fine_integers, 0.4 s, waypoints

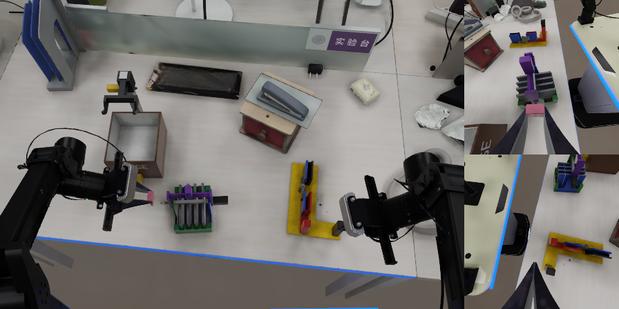R 215 -231 173, -4 63 -78, 100 6 0, 0. L 300 191 144, 0 -84 -55, -99 7 -10, 21. Camera 1 0 953, 44 0 -90, -1 -100 -1
21511,-23066,17349,-17673,-18740,-6199,0,30036,19052,14434,15342,-17373,9389,2135

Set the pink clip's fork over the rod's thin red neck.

21527,-23060,17376,-17671,-18755,-6215,0,30600,18879,13508,16090,-16004,9234,0
